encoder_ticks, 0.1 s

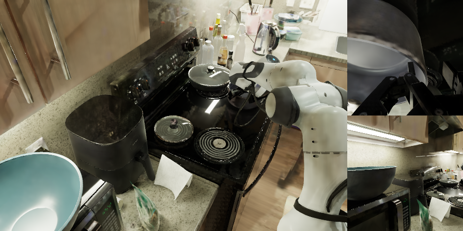R joints -50 46 2 -81 30 151 -51, 574 -609 135, 49 -17 -86, 34 94 0, 45. Camera 110 444 923, 49 -59 -64, -77 -64 0
1478,2569,2071,1129,2384,3765,1469,45

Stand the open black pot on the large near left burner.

1486,2589,2064,1156,2381,3774,1485,41
